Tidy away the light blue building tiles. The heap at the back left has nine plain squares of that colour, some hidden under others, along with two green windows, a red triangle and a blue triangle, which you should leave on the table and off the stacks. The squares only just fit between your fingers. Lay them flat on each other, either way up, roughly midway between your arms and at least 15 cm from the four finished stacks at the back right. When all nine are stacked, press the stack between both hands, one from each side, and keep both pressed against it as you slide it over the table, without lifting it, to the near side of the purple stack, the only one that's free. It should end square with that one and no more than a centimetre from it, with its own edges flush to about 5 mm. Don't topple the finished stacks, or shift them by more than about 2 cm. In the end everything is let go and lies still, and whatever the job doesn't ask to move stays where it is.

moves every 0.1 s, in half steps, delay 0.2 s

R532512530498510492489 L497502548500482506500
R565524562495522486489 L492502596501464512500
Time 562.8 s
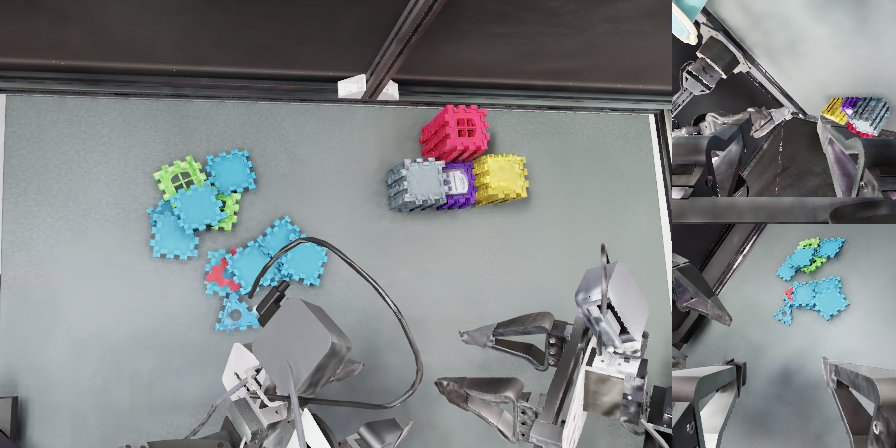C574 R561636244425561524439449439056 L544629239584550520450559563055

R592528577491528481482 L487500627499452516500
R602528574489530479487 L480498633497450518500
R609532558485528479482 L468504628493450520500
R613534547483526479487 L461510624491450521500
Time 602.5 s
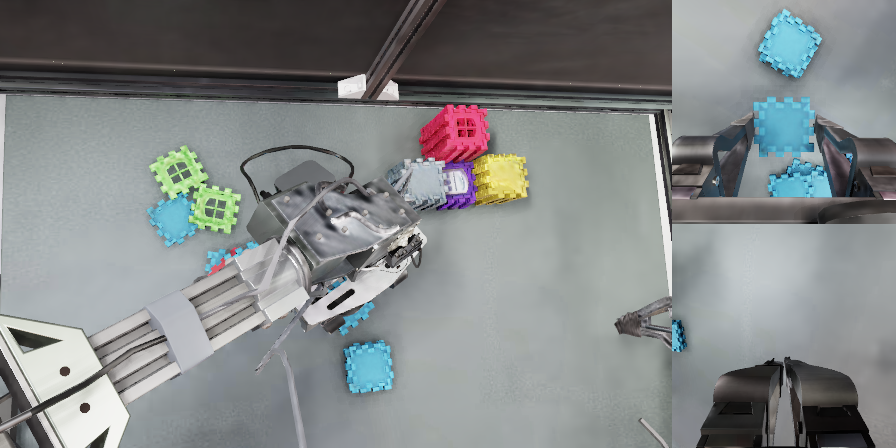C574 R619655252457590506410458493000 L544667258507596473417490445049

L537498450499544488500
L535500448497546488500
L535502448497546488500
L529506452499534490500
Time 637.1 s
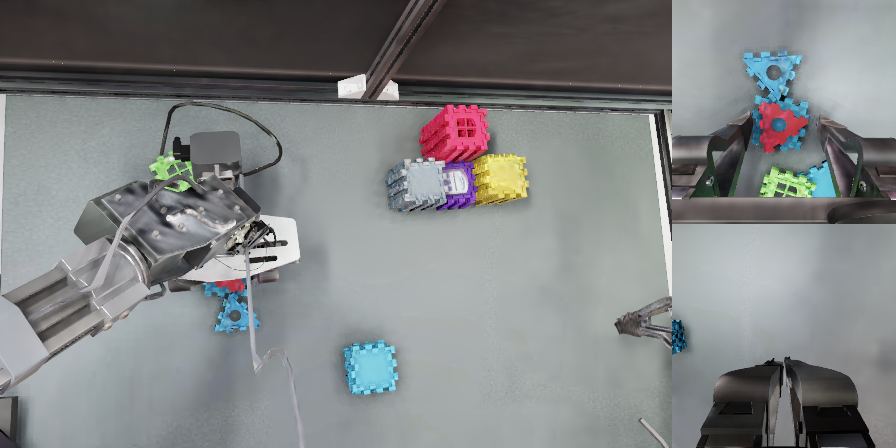C574 R619655252457590506410458493000 L512676267503599487401502487054

L500508498498498502500
L498510496
L500506496
hold
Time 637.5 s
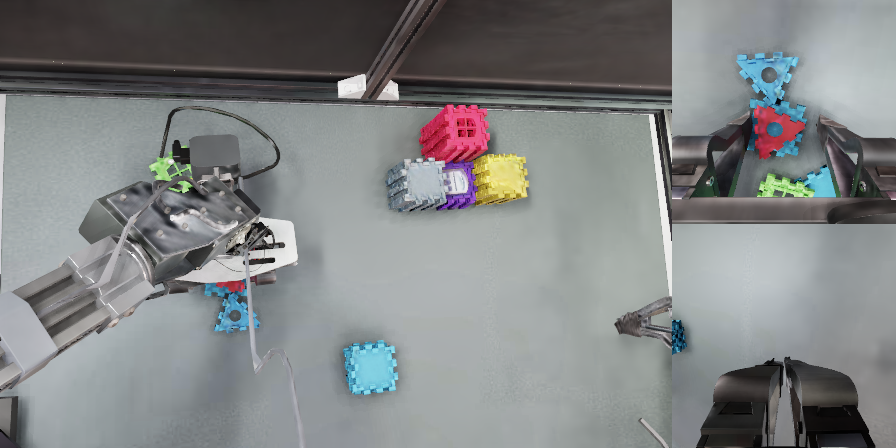C574 R619655252457590506410458493000 L511678266502599486401500488054

hold
hold
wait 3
L500500498498500502484
L500500498498500502484
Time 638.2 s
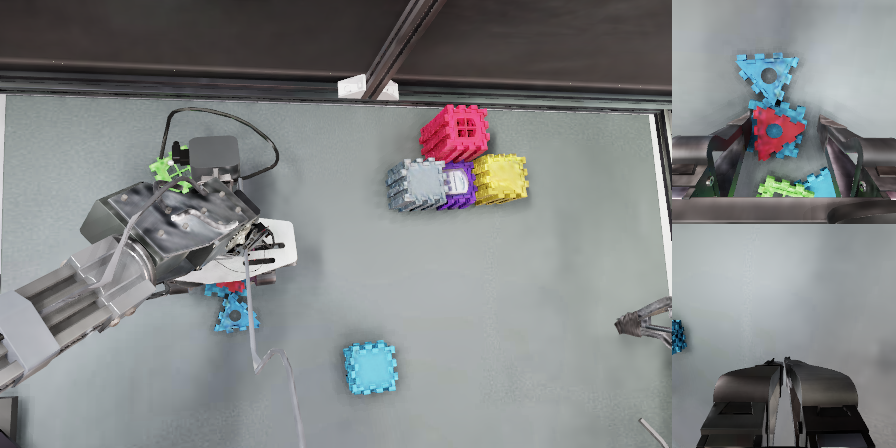C574 R619655252457590506410458493000 L511678266502599486401500487054

L500500500500500500490
L500500502500502500493
L502500502500502500493
L502500502500502500493
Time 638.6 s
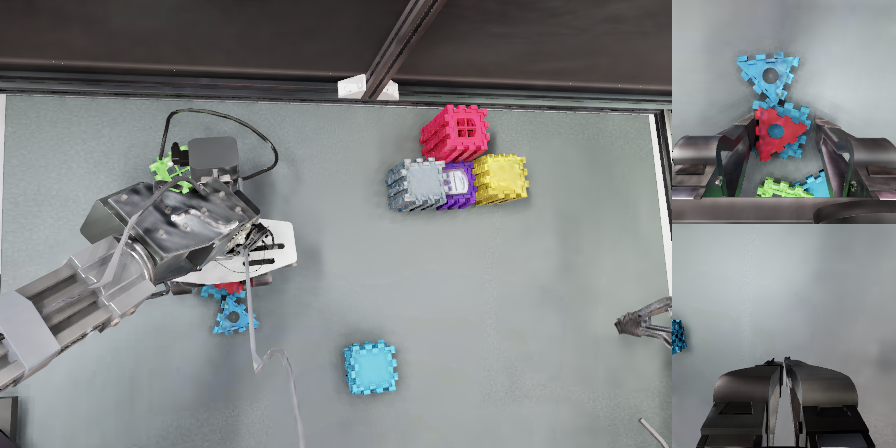C574 R619655252457590506410458493000 L511678266501599485401499487046

L500484502
L500468502
L480454497
L466444494
L437460486
L419480481
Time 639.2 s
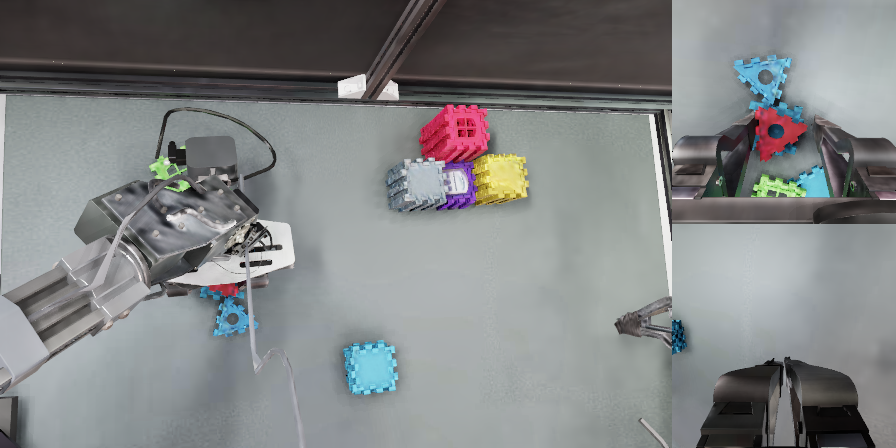C574 R619655252457590506410458493000 L509674265500599484401498487046

L421498479
L435506482504498498490
L453516483
L467520486502500498504
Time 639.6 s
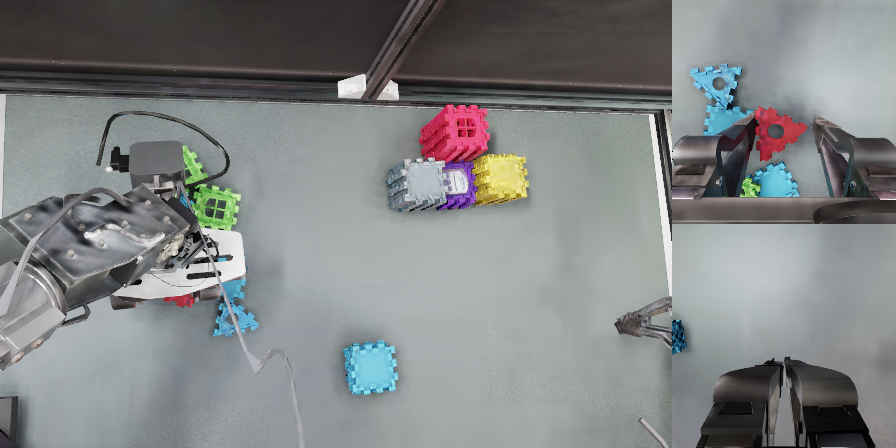C574 R619655252457590506410458493000 L496672261501599484401498487046

L480520491
L486518493502500498490
L492516496
L494516496500502498504
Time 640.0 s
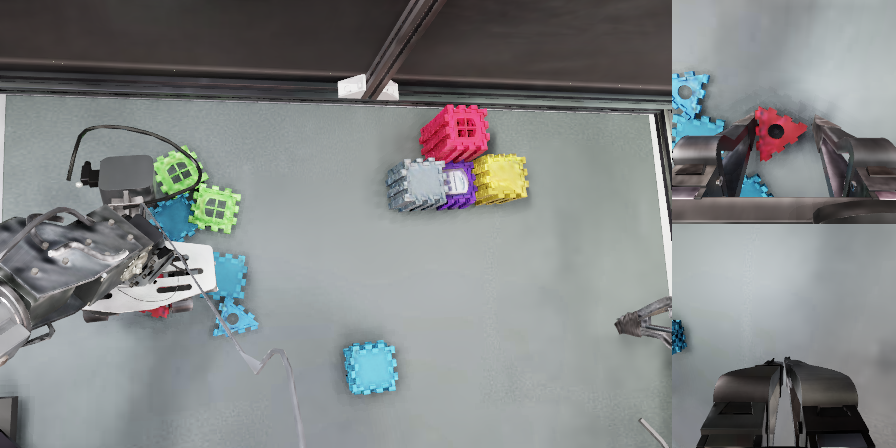C574 R619655252457590506410458493000 L491675259501599485401499487046

L494512496
L494510496500500500490
L494508496
L496504498500500500504
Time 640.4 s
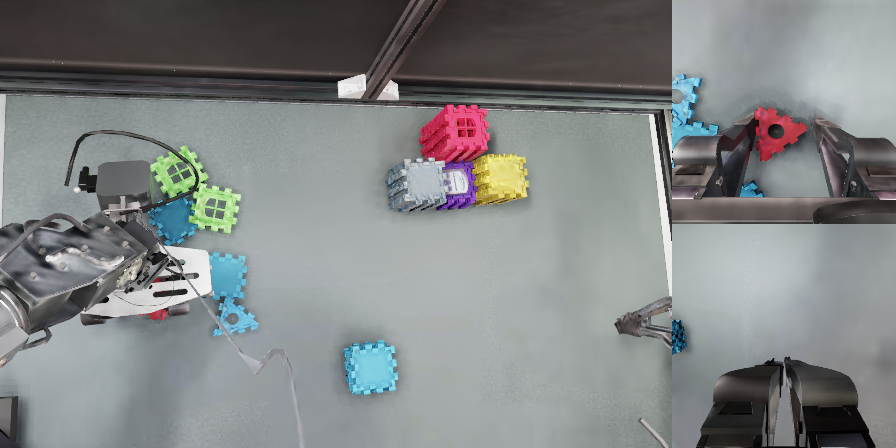C574 R619655252457590506410458493000 L490677258502599486401500487046

hold
hold
L498502500500500500490
hold
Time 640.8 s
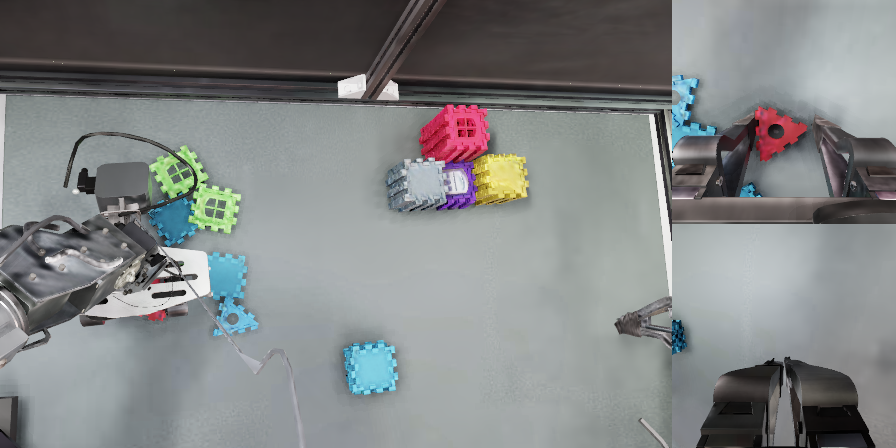C574 R619655252457590506410458493000 L490678258502599486401500487046

L498502498500500500504
L496502498
hold
L500500500500500500490
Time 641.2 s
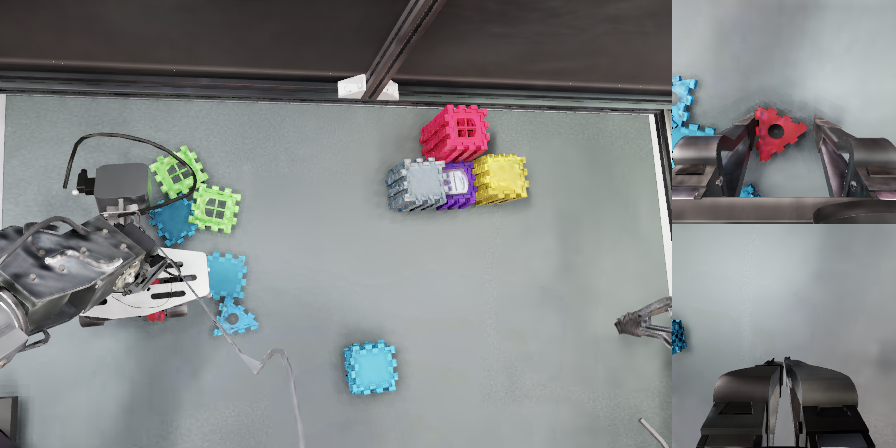C574 R619655252457590506410458493000 L490678258501599486401500487046

hold
L500500500500500500504
L500500500500500500514
L500500500500500500510
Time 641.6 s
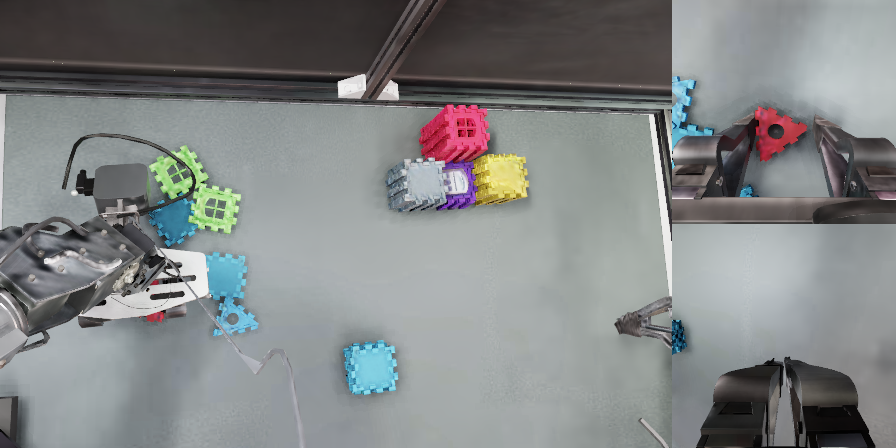C574 R619655252457590506410458493000 L490678258501599486401500487046

L500500500500500500507
hold
hold
hold
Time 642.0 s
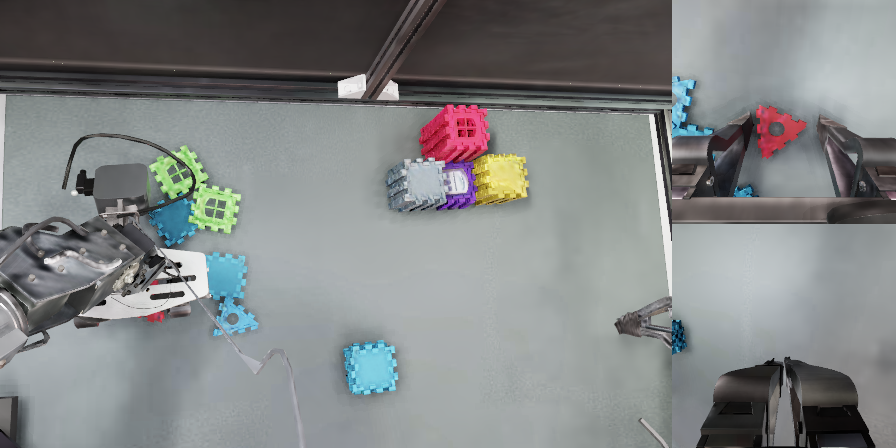C574 R619655252457590506410458493000 L490678258501599486401500487054

L500484500
L500468500
L521454511498506498500
L543448523496514498500
L576462536494520496500
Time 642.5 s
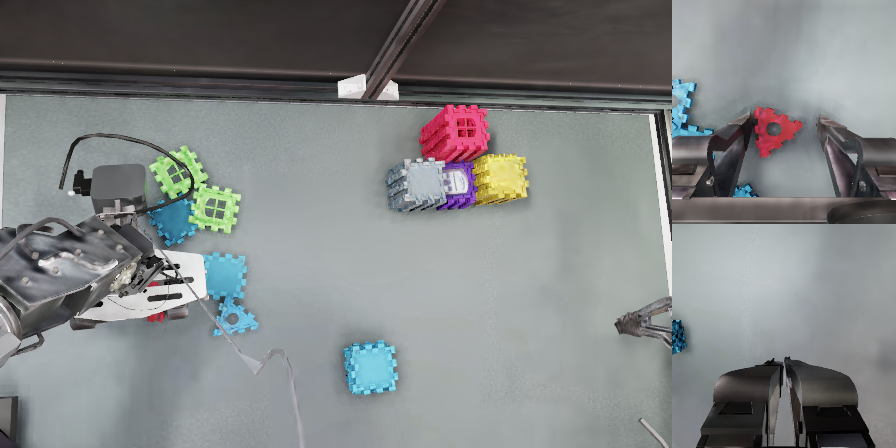C574 R619655252457590506410458493000 L489676257501599485401499488054

L598480544494524496500
L602494542494524496500
L594500538494524496500
L574504528496518496500
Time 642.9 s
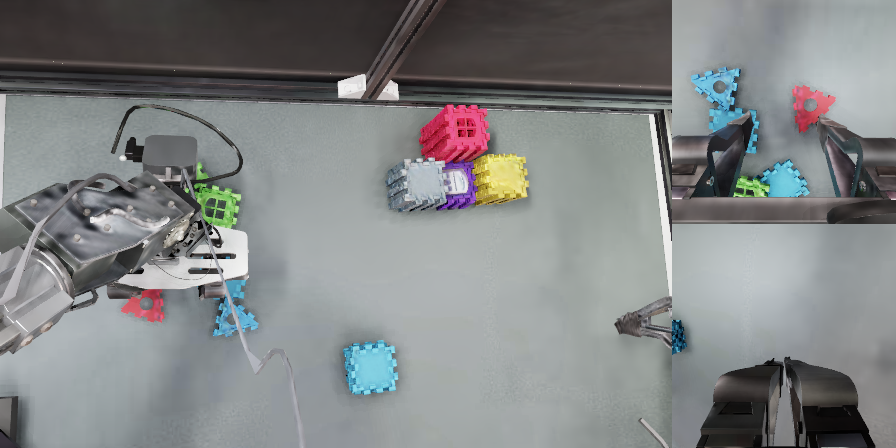C574 R619655252457590506410458493000 L500671263500598480400500499054

L561506522498512496500
L540508508500508496500
L522508501
L512504499
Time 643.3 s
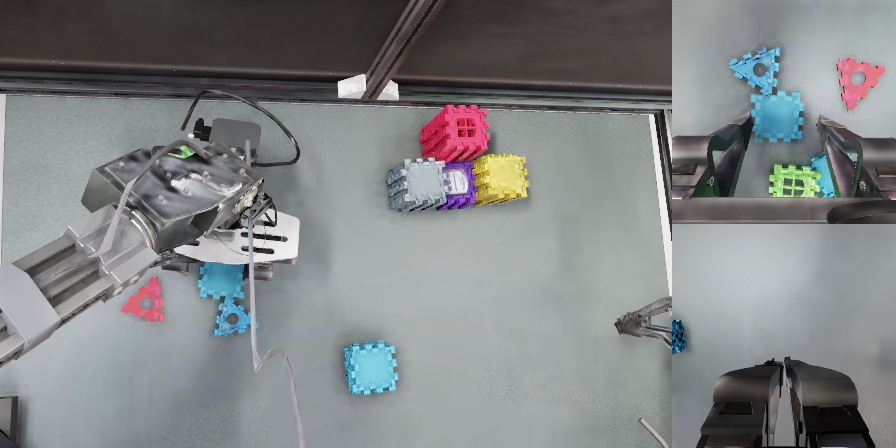C574 R619655252457590506410458493000 L511674268498597477400500508054

L508502496
L506500494
L506498494
L506496496
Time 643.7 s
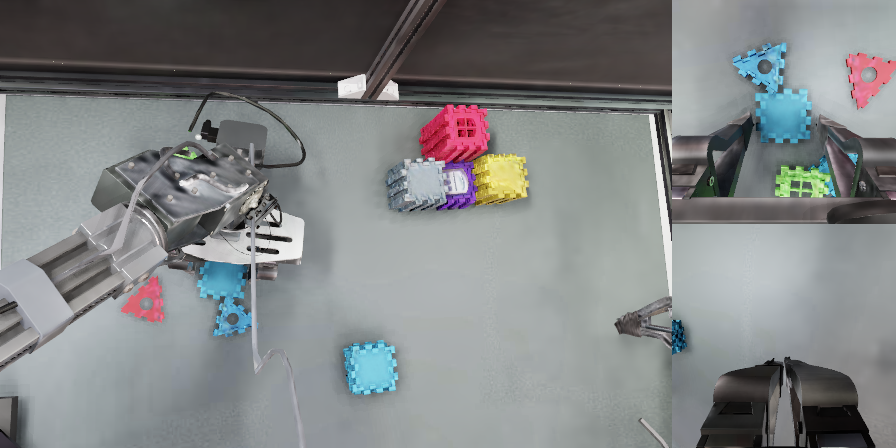C574 R619655252457590506410458493000 L512675268499597477400501509054

L506496494
L506496494
L506496496
L504496498
L502496502
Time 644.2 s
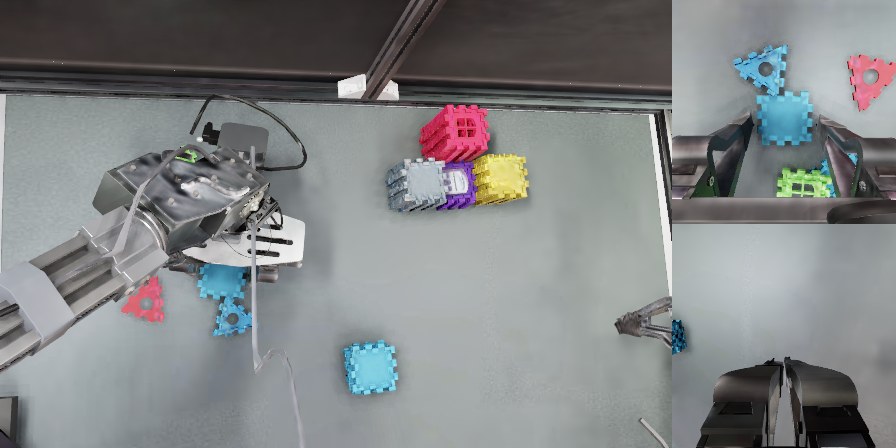C574 R619655252457590506410458493000 L512676268499597477400502510054

L502496502
L502496502
hold
L502496502
hold
L500504500
L500510498498500502500
L498510498
L498512496
L496516496
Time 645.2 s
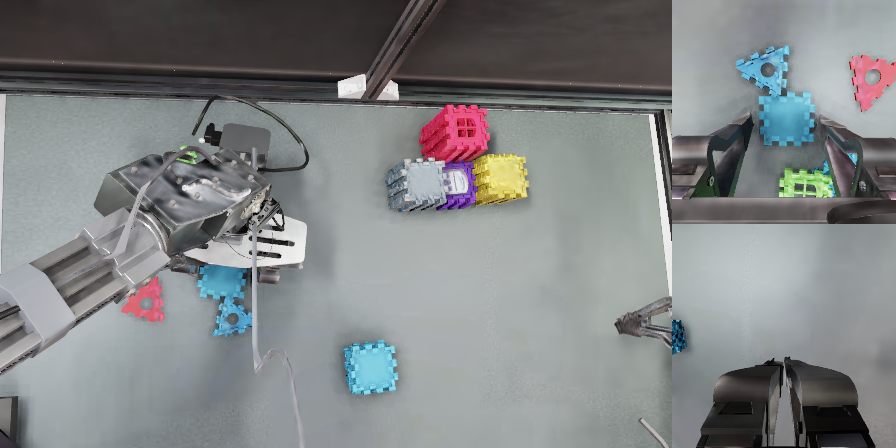C574 R619655252457590506410458493000 L512676267500597478401502510054

L494518494496500504500
L494520494496500504500
L494520494496500506500
L492520494496500506500
L494516494
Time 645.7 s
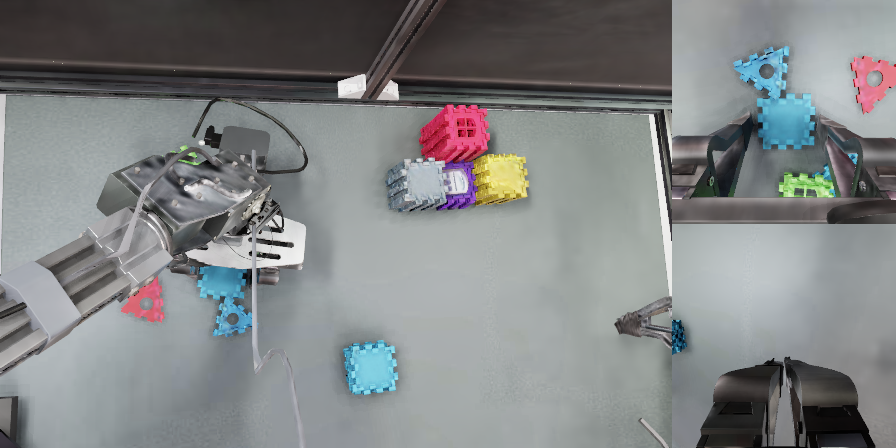C574 R619655252457590506410458493000 L512677267499597477400501510054

L496512496
L498508496
L498508496
L496510498
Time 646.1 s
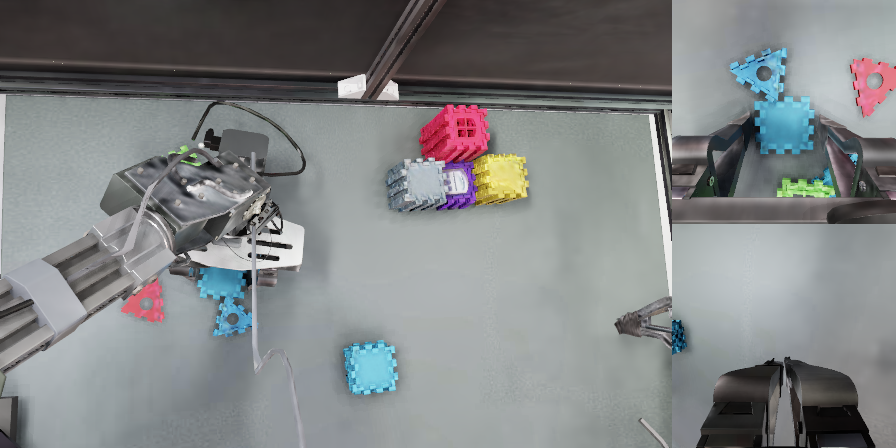C574 R619655252457590506410458493000 L512678267498597476400500510054

L498506500
hold
hold
hold
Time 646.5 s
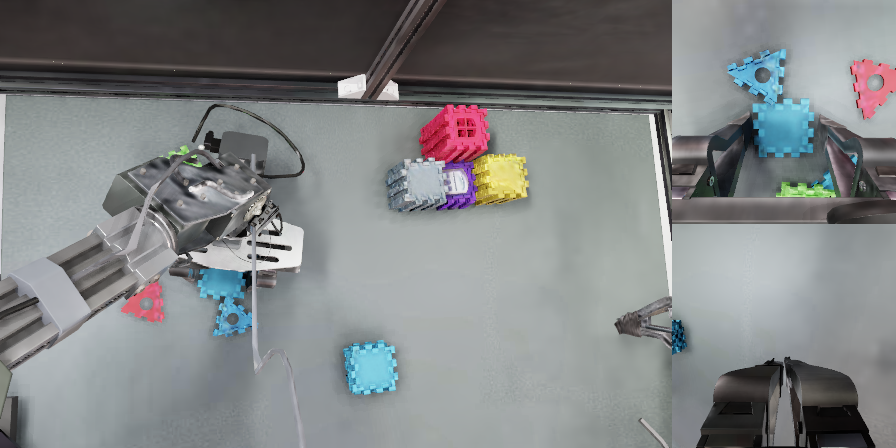C574 R619655252457590506410458493000 L512679266497597475401500510054

L500502500500500500488
L500502500500500500488
L500502500500500500492
L500502500500500500494
L498502500500500500494
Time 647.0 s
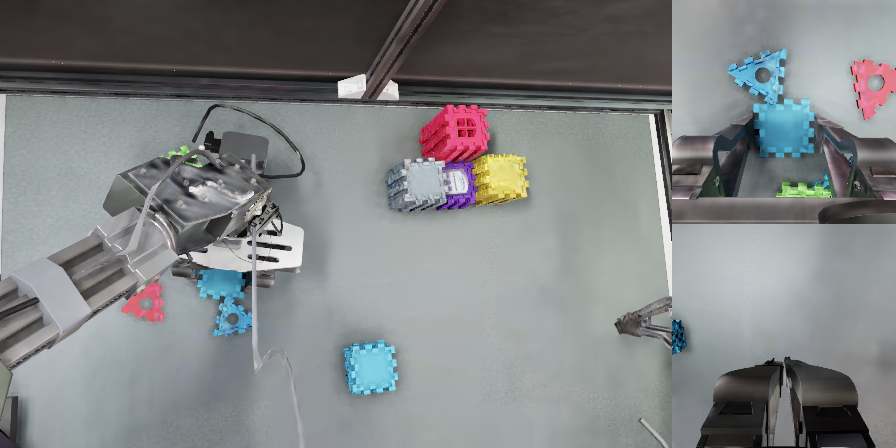C574 R619655252457590506410458493000 L512679266497597475401500510049

L498502500498500500494
L498500502498500500504
L498498506
L498480506
L498462506
L502436506502496498500
L507412510504492496500
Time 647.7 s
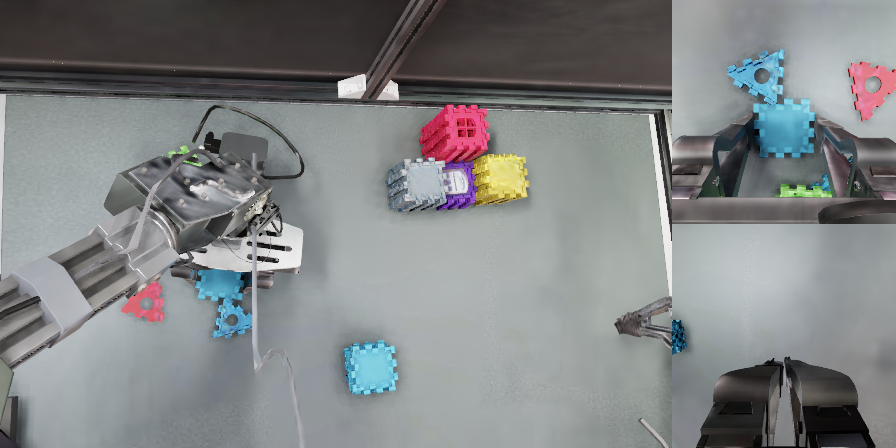C574 R619655252457590506410458493000 L511678266496596473401499511049

L539412492504488496500
L568420474504486496500
L597446450502490494500
L614464439502490494500
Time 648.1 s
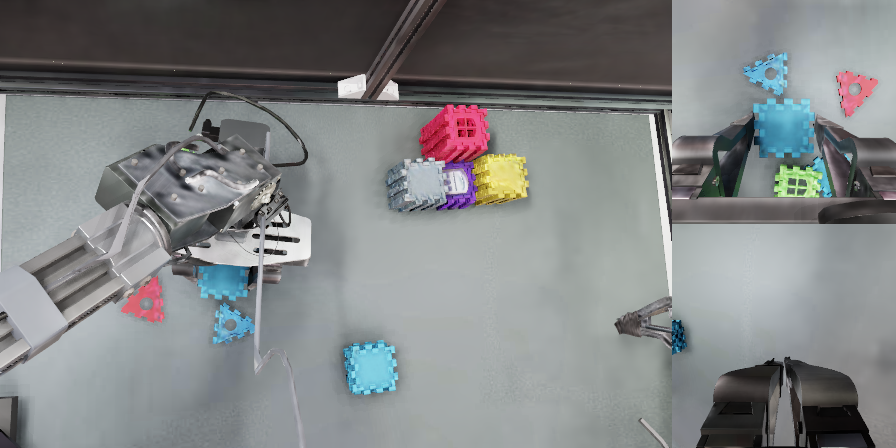C574 R619655252457590506410458493000 L513668265496596473400497505049

L618482437500490496500
L616490437500490496500
L612492438500490496500
L608490442500488496500
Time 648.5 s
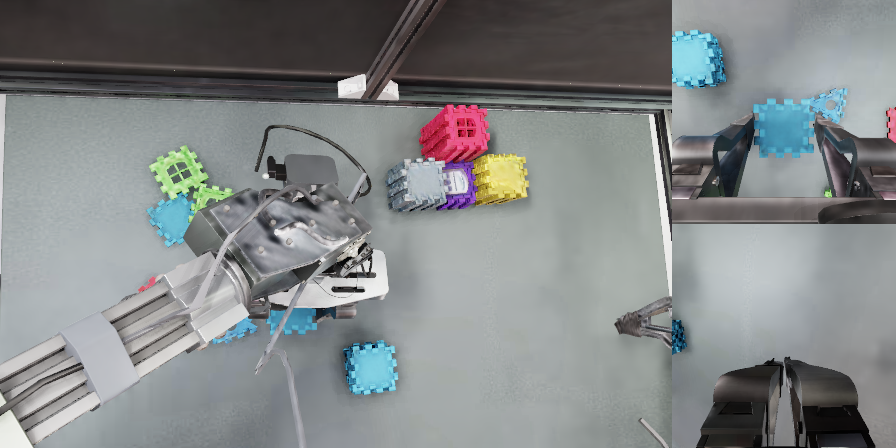C574 R619655252457590506410458493000 L532664255499597474400498498049

L591492449500490496500
L577494458500492496500
L556498467500496496500
L544502474
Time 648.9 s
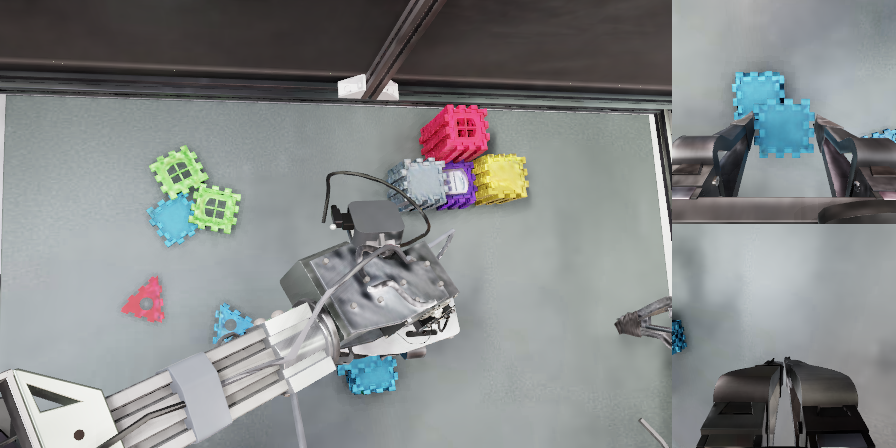C574 R619655252457590506410458493000 L550665245500597475400498490049

L525506483
L513506489
L506502494
L500504496
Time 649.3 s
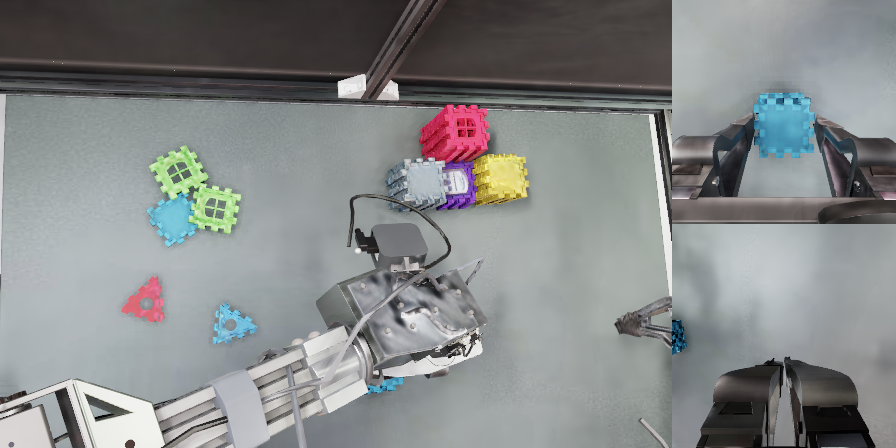C574 R619655252457590506410458493000 L554667242500597475400498490049

L496504496
L496502496
L498498496
L500494496
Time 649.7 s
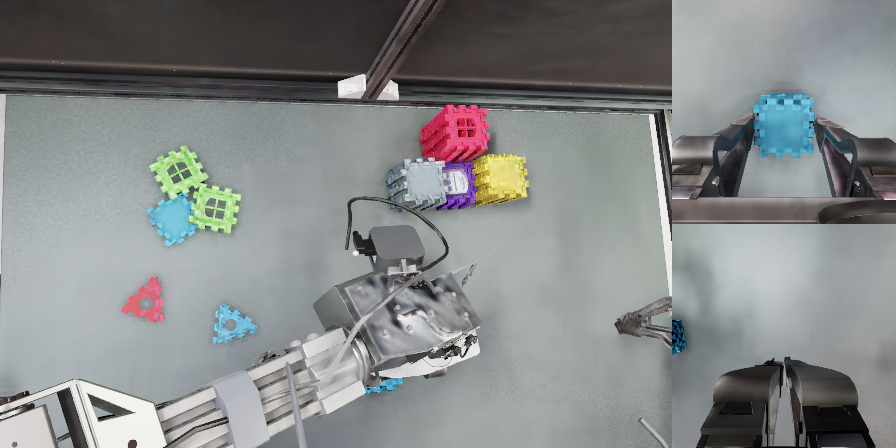C574 R619655252457590506410458493000 L554669242501597475401499490049

L500494496
L500494496
L500494496
L500492498
L502492498
L502492498
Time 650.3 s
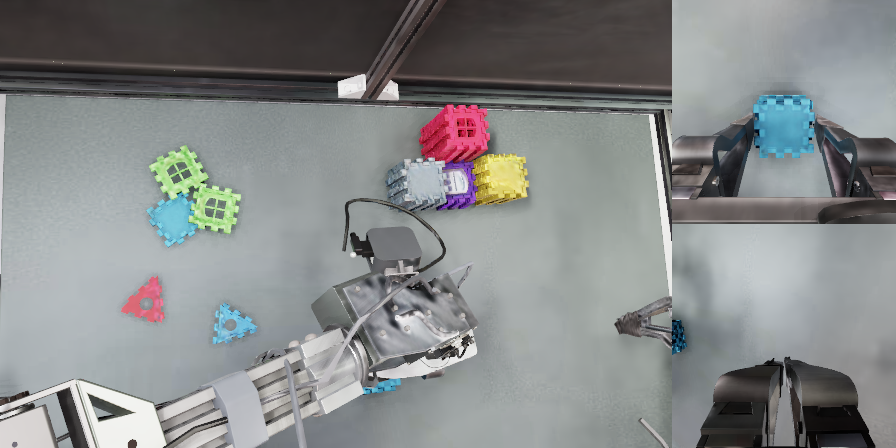C574 R619655252457590506410458493000 L553670241501597475401498489049

L502492498
L502492500
L502494502
L500496502
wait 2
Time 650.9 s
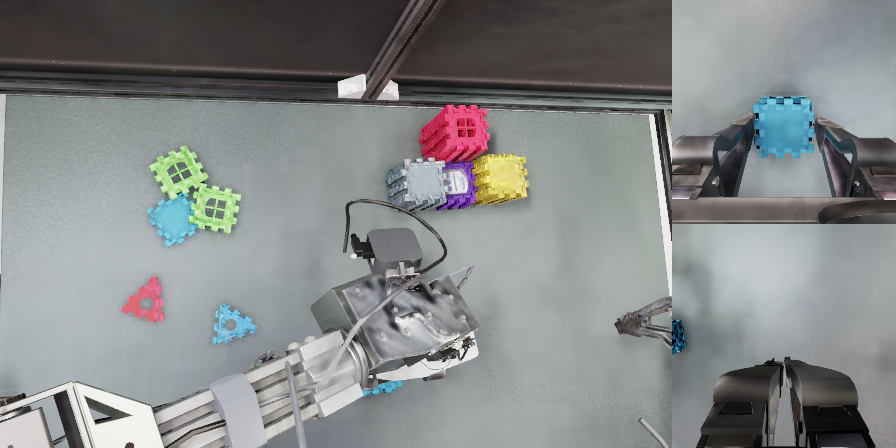C574 R619655252457590506410458493000 L554669241502597475401499490049

hold
hold
L500500502500498500514
L500500502500498500507
L500502502500498500505
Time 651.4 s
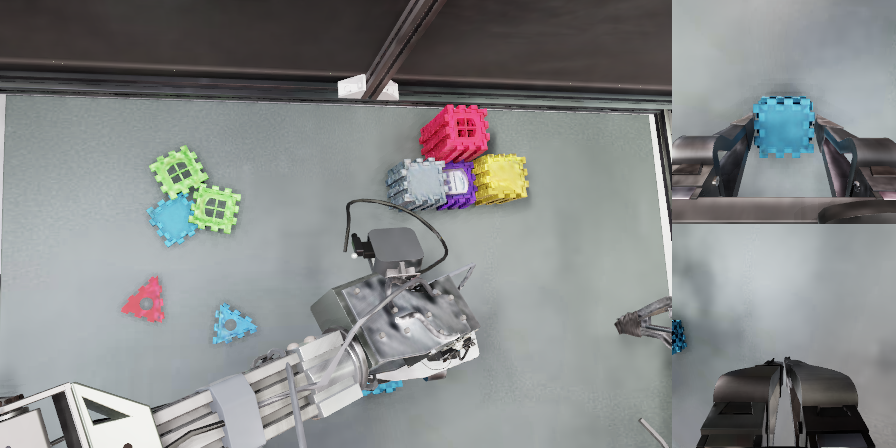C574 R619655252457590506410458493000 L554669241502597475401499490049

hold
hold
hold
L498484500
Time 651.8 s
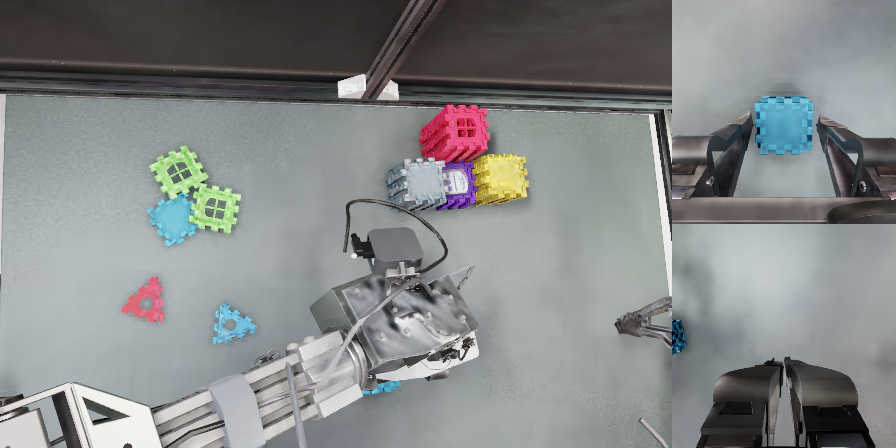C574 R619655252457590506410458493000 L554669241502597475401499490054

L498466502500502500500
L475458521502514500500
L456458541502528498500
L432474566504536498500
L413492579504540500500
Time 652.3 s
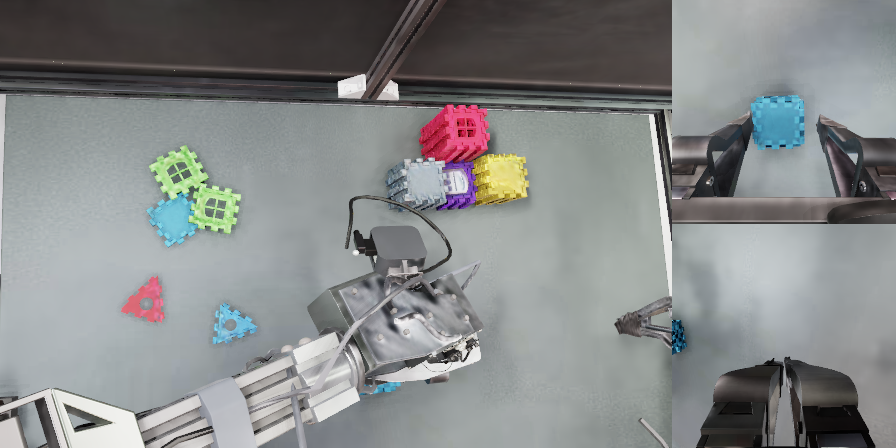C574 R619655252457590506410458493000 L551664242501597475400500496054

L405502583504542502500
L405506581504542502500
L405508579504542502500
L405508577504542502500
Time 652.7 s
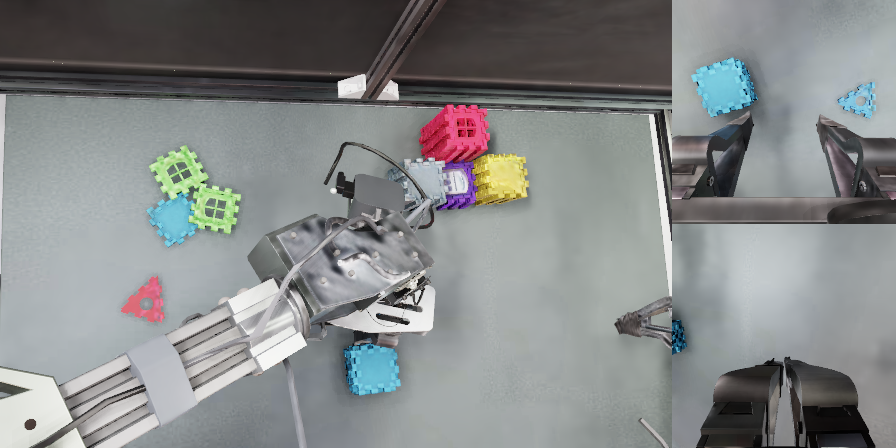C574 R619655252457590506410458493000 L537662254495597477403501522054

L405508577502544502500
L403510577502544502500
L403510579504542502500
L405510577504542500500
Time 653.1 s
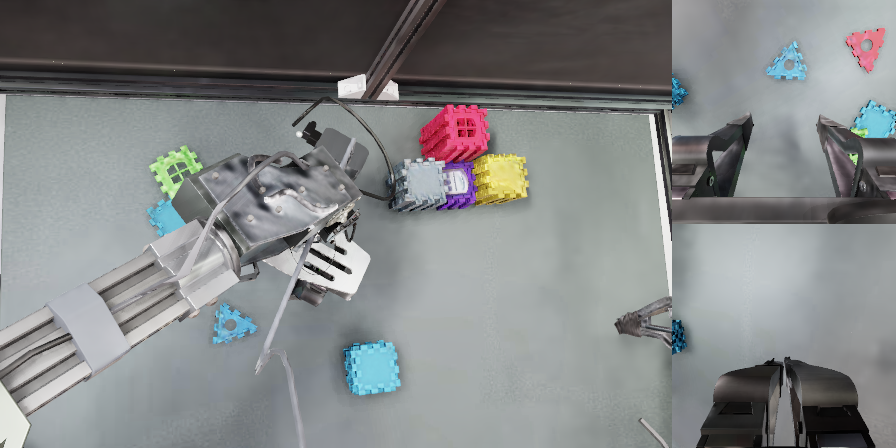C574 R619655252457590506410458493000 L521662267489597480413500549054

L412522567504540500500
L416532559504538502500
L440542537502530502500
L459546516502522502500
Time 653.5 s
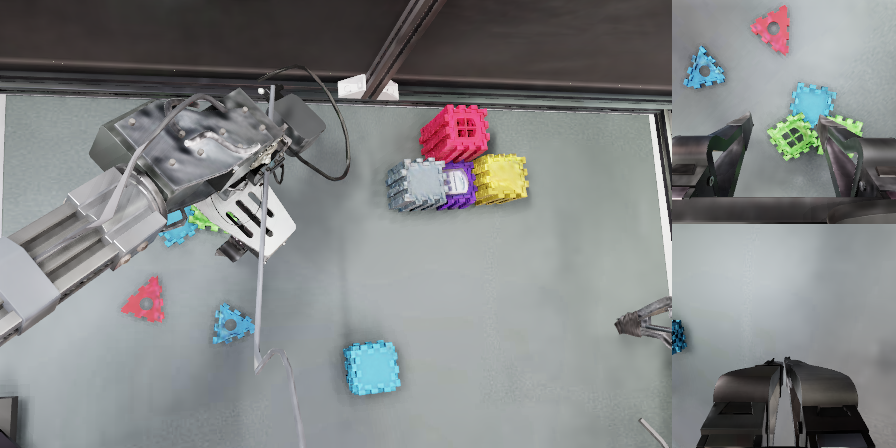C574 R619655252457590506410458493000 L505665279485598485429500571054

L478544501500512502500
L488540495498506502500
L492534494
L494530494
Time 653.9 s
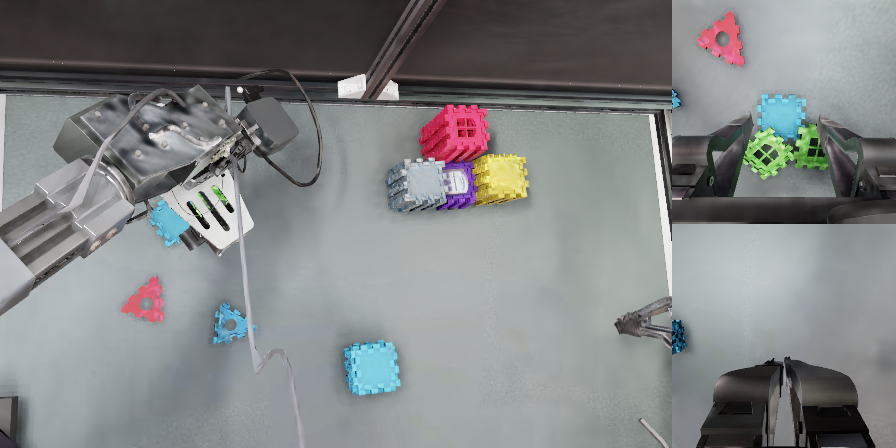C574 R619655252457590506410458493000 L498670282484598489438499579054

L494524496
L496518498
L496514498
L496514498
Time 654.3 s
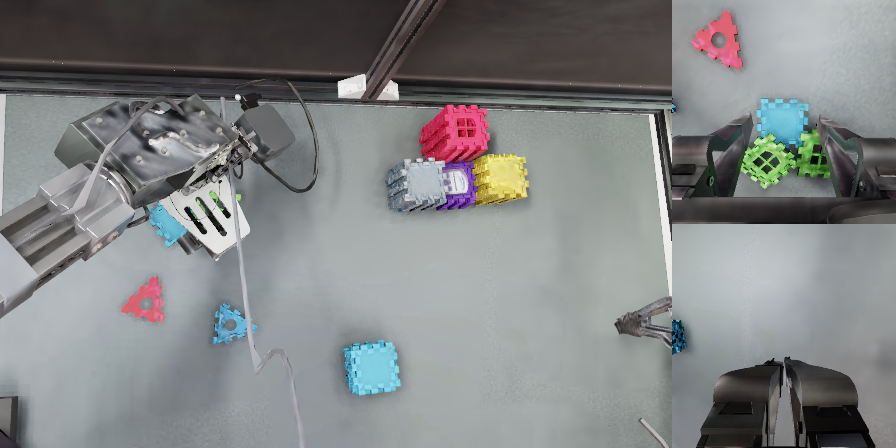C574 R619655252457590506410458493000 L498673282484598489438499579054

L496514498
L496514498
L496510498
L498506500
hold
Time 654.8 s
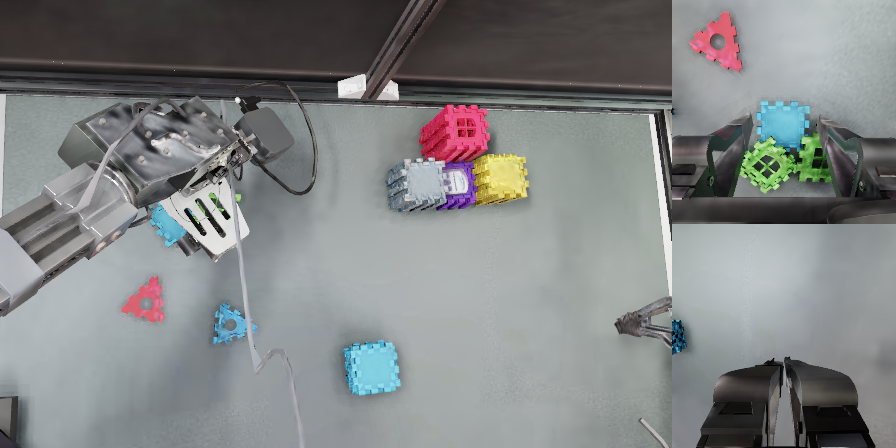C574 R619655252457590506410458493000 L498674282483598488439499579054

hold
hold
hold
hold
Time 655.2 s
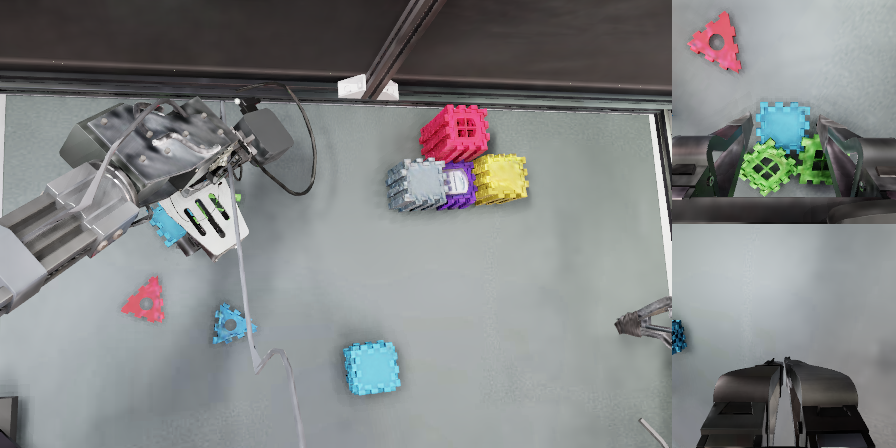C574 R619655252457590506410458493000 L498674282483598488439499579054

L500504498
L498508498498502502500
L496514496
L496514496498500504500
L496512496
L496512496498500502500
L498512494496500502500
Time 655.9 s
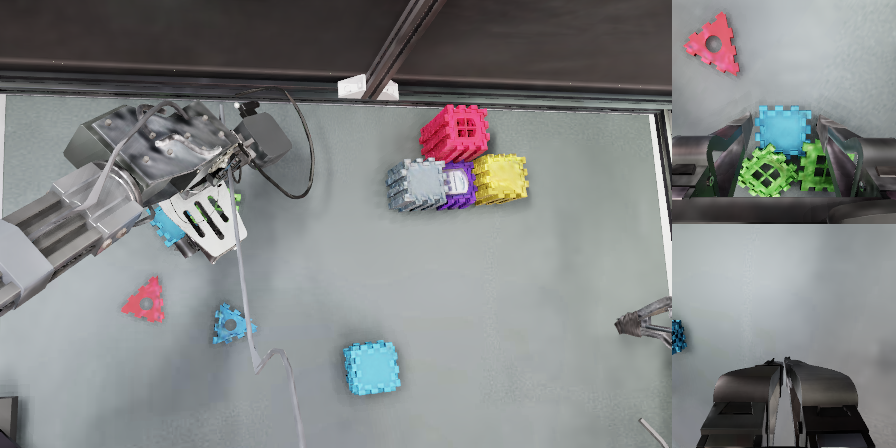C574 R619655252457590506410458493000 L497676281482597486439500580054

L496510496
L498510496498500502500
L498508496498500502500
L498506498
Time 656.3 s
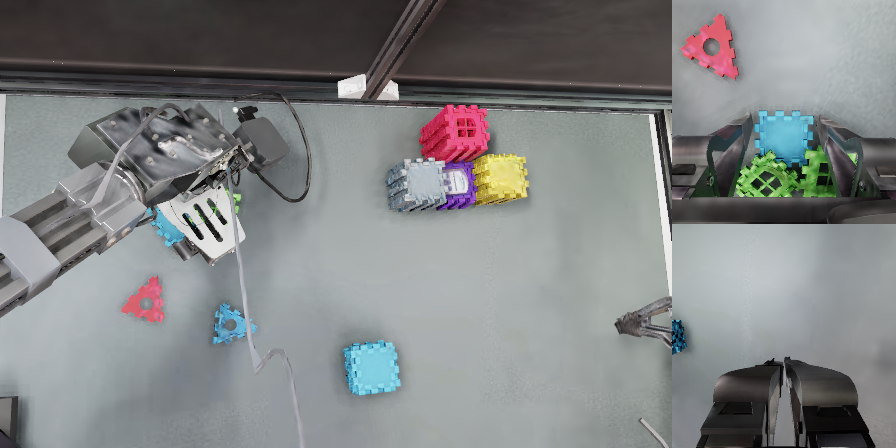C574 R619655252457590506410458493000 L496678280481597485439500580054

hold
hold
hold
hold
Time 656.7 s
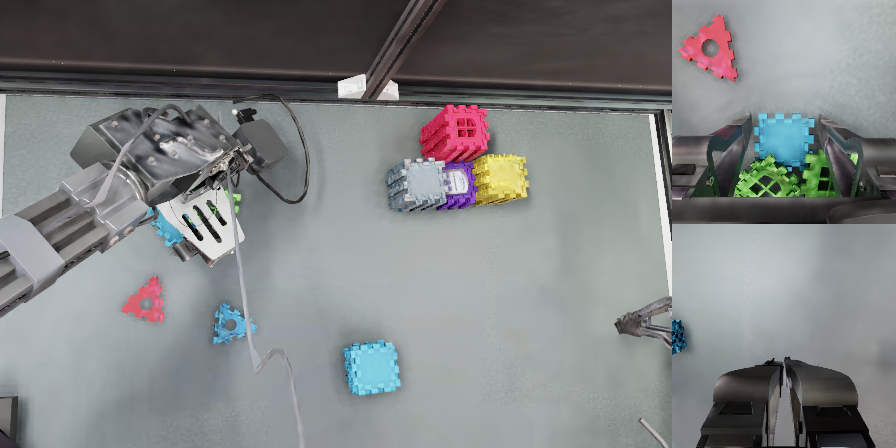C574 R619655252457590506410458493000 L496679280480597484439500580054

L500502498500500502488
L500500498500500500488
L500500500500500500492
L500502500500500500494
L500500500500500500494
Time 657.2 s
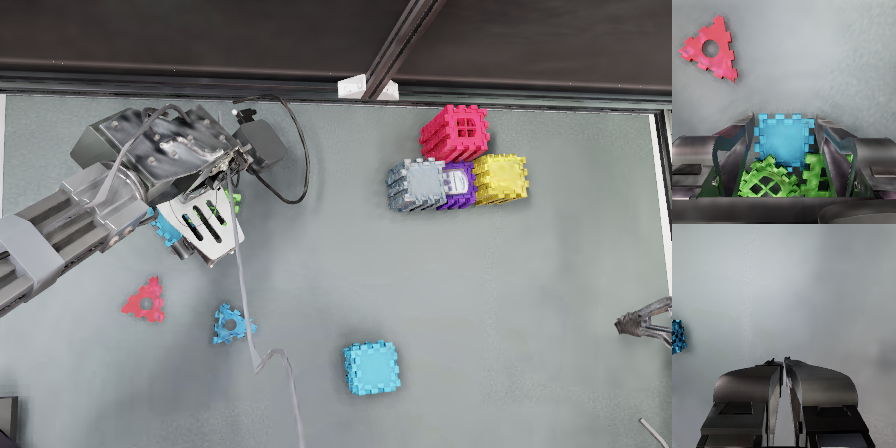C574 R619655252457590506410458493000 L496679280480597484439500580049

L500500500500500500494
L496496492500498500504
L493490486
L487486479
L485486477
L495468486
L500452494
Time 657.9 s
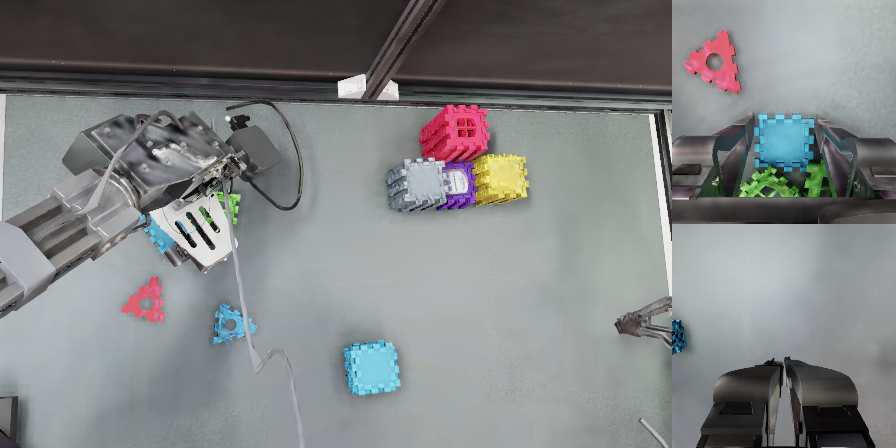C574 R619655252457590506410458493000 L494679278479596483439501579049

L506430494502486498500
L510414495500476498500
L545418481502466496500
L576428464502462496500
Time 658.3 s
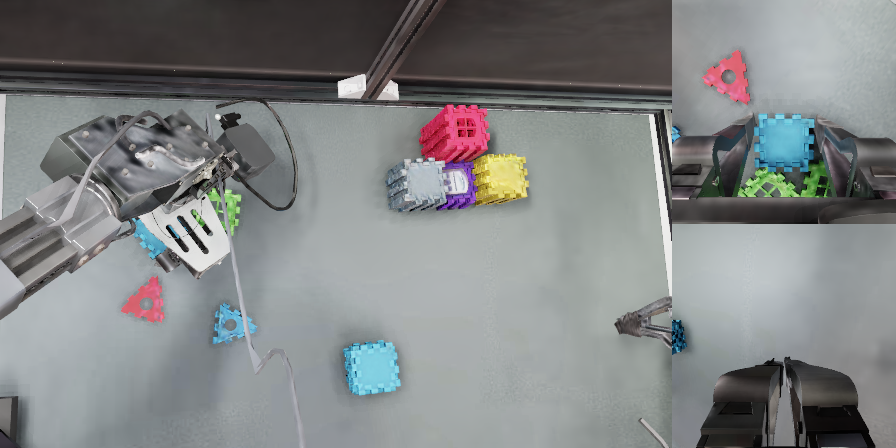C574 R619655252457590506410458493000 L493672276479596482435500576049

L603452450502460496500
L614470439502460496500
L618484437502460494500
L616492437500460496500
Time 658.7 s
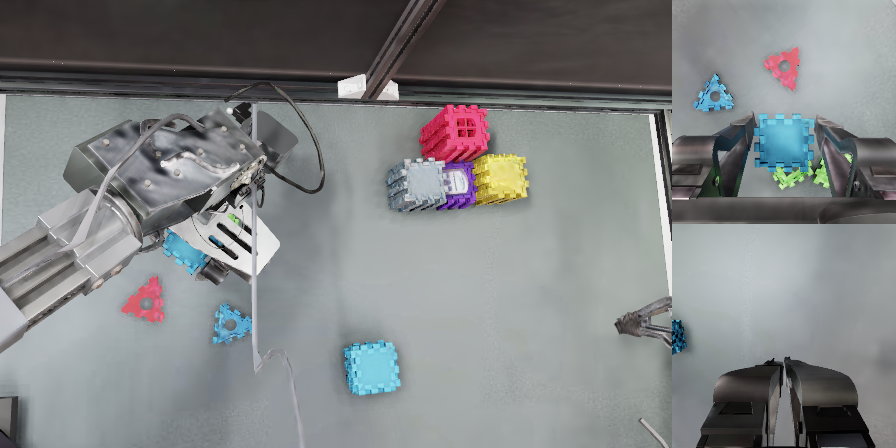C574 R619655252457590506410458493000 L504662270484596478418499557049

L616492437500460496500
L616494437500458496500
L614492435500458496500
L616492435500460494500
